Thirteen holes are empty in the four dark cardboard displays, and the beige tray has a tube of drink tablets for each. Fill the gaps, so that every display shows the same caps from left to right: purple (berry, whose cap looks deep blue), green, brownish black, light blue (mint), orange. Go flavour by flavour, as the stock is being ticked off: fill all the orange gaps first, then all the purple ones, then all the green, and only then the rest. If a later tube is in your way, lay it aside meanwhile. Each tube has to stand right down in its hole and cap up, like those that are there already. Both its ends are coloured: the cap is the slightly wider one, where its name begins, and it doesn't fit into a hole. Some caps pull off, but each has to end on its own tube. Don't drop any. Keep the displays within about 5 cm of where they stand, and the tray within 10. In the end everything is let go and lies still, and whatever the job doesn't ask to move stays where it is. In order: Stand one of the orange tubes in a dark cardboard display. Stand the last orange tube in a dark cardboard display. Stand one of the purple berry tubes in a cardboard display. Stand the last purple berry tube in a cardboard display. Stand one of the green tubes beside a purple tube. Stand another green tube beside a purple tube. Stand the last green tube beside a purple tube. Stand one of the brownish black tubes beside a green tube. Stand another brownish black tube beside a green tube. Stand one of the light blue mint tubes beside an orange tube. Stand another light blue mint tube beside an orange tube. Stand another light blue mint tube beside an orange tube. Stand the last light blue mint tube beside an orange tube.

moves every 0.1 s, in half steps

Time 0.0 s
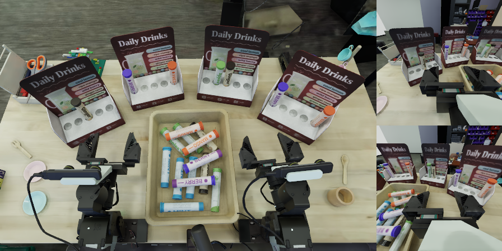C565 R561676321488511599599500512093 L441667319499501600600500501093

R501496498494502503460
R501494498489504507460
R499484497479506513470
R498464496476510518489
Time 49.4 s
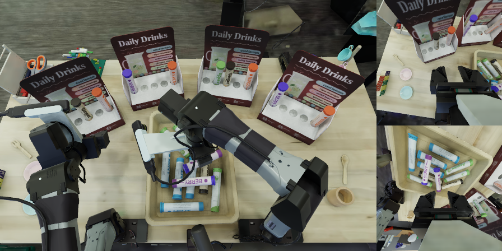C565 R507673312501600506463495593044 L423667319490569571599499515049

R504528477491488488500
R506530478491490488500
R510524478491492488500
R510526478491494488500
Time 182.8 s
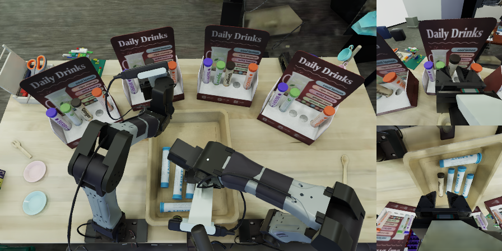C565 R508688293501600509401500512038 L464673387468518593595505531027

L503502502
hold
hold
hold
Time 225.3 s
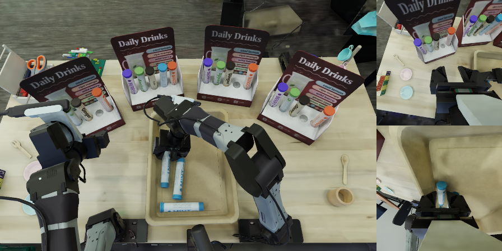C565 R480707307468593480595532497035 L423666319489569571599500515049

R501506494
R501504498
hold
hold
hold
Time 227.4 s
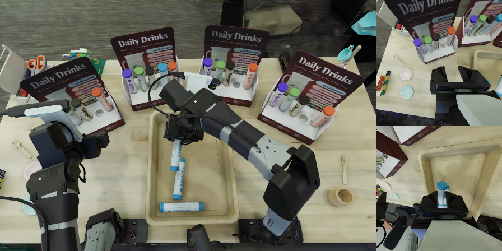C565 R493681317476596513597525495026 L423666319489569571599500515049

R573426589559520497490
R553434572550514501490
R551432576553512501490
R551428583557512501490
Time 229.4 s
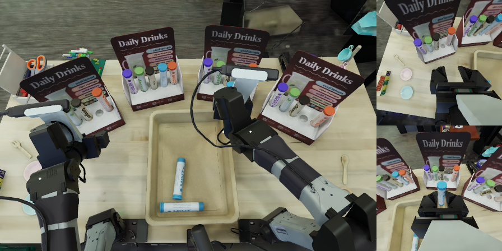C565 R536666352508552585599503489026 L423666319489569571599500515049

R575436550537516492490
R563448548536512493490
R541446540534510497490
R524444546534506501490
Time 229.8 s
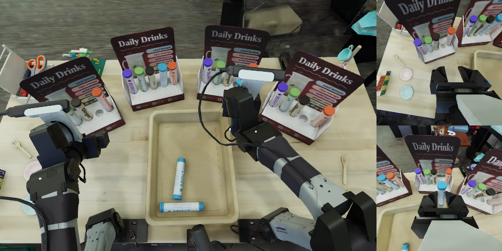C565 R544667356514547587599498486026 L423666319489569571599500515049

R516446548533506503490
R515448550532506505490
R514448543529506505490
R513444538529504505490
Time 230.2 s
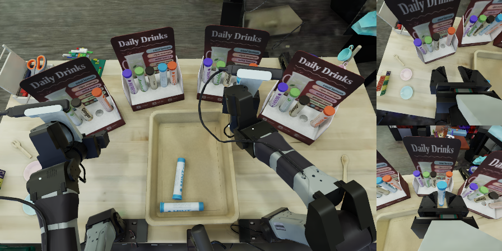C565 R545669361515544589599497485026 L423666319489569571599500515049

R509442536529504505490
R508442535528504507490
R507446536527504506490
R508446535526504508490
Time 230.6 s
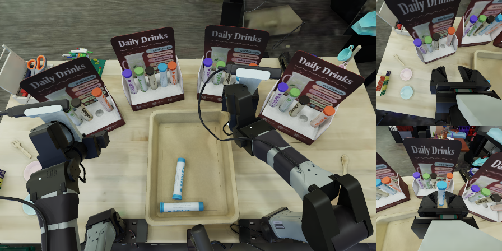C565 R545670363515542590599497485026 L423666319489569571599500515049

R509440528526502508490
R507434525526502508490
R506432522526502508490
R507434520526502508490
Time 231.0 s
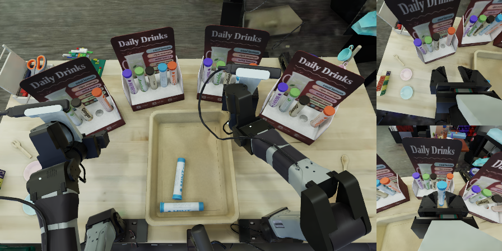C565 R545670364515541590599497485026 L423666319489569571599500515049

R507436520526502508490
R508436518524504507490
R507442516522504506490
R503450511518502506490
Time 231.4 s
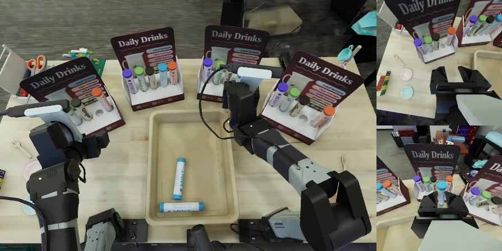C565 R545668366515537592599499484026 L423666319489569571599500515049

R504456509516502505490
R504464505511502504490
R503474502508502502490
R500488500
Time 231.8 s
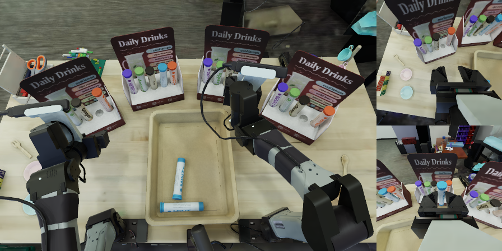C565 R545663367515532594599502484026 L423666319489569571599500515049

hold
hold
hold
hold
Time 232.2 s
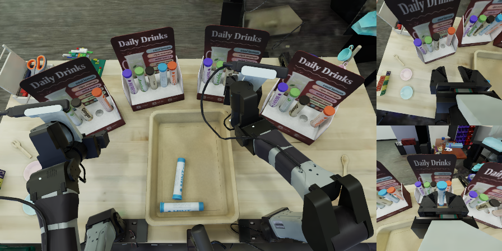C565 R546662367516531594599502483026 L423666319489569571599500515049

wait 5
R502508508500500500490
R504512516503500499490
R504522537507500500490
R507532555513500498490
R510538563514500499490
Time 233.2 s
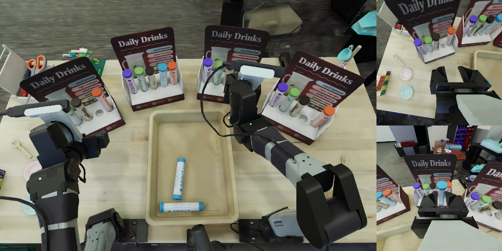C565 R547666372518529594598501481026 L423666319489569571599500515049

R506532557516498500490
R501518549518496501490
R497506533515494502490
R497506529512494503490
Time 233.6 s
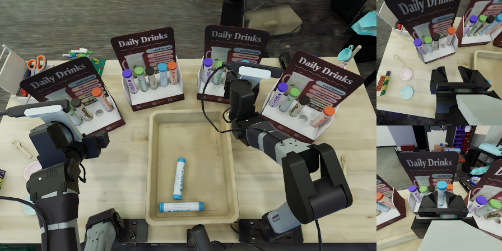C565 R549669379518523595598502481026 L423666319489569571599500515049

R498508524511496502490
R498516524508496502490
R498520524504496500490
R499516522504496500490
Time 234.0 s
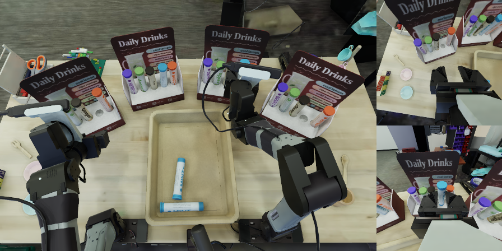C565 R549671381518521596598502481026 L423666319489569571599500515049

R499510522506496501490
R498506524508496502490
R497504521506496501490
R496502519506496501490
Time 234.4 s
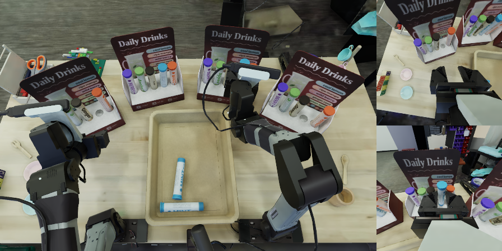C565 R549673383519519596598502481026 L423666319489569571599500515049

R495500513504496500490
R494500510504496500490
R495502509
R495504509
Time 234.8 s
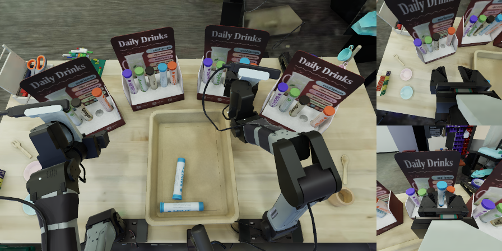C565 R549672384518518597598503481026 L423666319489569571599500515049

R496504507
R497504505
hold
hold
